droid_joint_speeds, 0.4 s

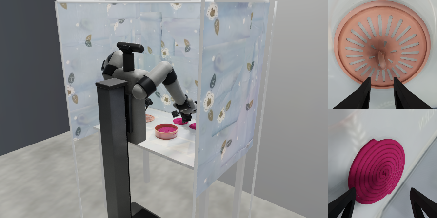R joints -28 1 -27 -55 -81 -37 -27, 568 56 45, 35 59 -73, 36 64 68, 69. L joints -50 56 -64 -74 -18 -6 -59, 456 351 71, 0 1 -100, -96 29 0, 29. Camera -1073 -1116 852, 72 60 -34, 64 -77 0

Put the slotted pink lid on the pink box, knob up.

[0.11, 0.46, -0.14, -0.68, 0.47, 0.10, -0.33, 0.22, 0.06, -0.05, 0.00, 0.00, 0.10, 0.28, 0.04, 0.67]
